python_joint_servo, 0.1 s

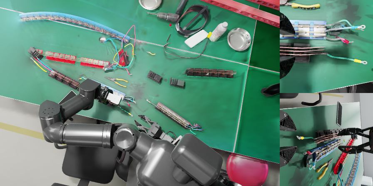R joints -2 -16 74 -79 3 -5 12, 80 226 71, 3 91 -41, 100 -3 0, 30. L joints 79 60 29 -115 -14 8 -40, 93 455 96, 2 -15 -99, -99 -17 0, 43. Camera 77 220 1512, 10 6 -99, 54 -84 1
right.servo_j([-0.036, -0.287, 1.298, -1.382, 0.061, -0.083, 0.216])
right.gripper.move(0.030)
left.servo_j([1.376, 1.039, 0.506, -2.003, -0.238, 0.137, -0.702])
left.gripper.move(0.043)

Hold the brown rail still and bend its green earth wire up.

left.servo_j([1.385, 1.029, 0.504, -2.008, -0.246, 0.129, -0.690])
left.gripper.move(0.042)
